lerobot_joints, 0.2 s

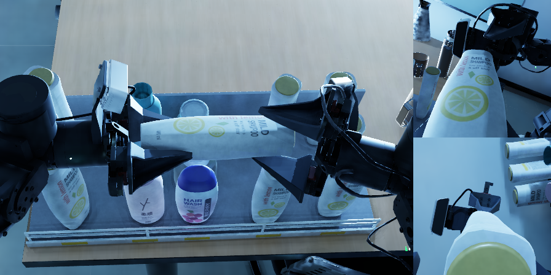R joints 8 75 59 13 -63 94, 333 -98 337, 32 95 -6, -15 -1 -99, 80. L joints -23 92 72 15 63 -12, 334 7 328, 9 -100 -2, -94 -9 32, 51. Camera 5 1 872, 52 -4 -85, -1 -100 4
{"right_j1.pos": 7.7, "right_j2.pos": 75.4, "right_j3.pos": 59.3, "right_j4.pos": 12.9, "right_j5.pos": -62.6, "right_j6.pos": 93.5, "right_grip.pos": 94, "left_j1.pos": -22.5, "left_j2.pos": 91.6, "left_j3.pos": 71.5, "left_j4.pos": 14.6, "left_j5.pos": 63.5, "left_j6.pos": -11.9, "left_grip.pos": 60}

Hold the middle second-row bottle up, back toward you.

{"right_j1.pos": 7.8, "right_j2.pos": 75.5, "right_j3.pos": 56.0, "right_j4.pos": 17.9, "right_j5.pos": -61.0, "right_j6.pos": 92.1, "right_grip.pos": 94, "left_j1.pos": -22.5, "left_j2.pos": 90.9, "left_j3.pos": 71.7, "left_j4.pos": 16.8, "left_j5.pos": 63.7, "left_j6.pos": 20.9, "left_grip.pos": 12}
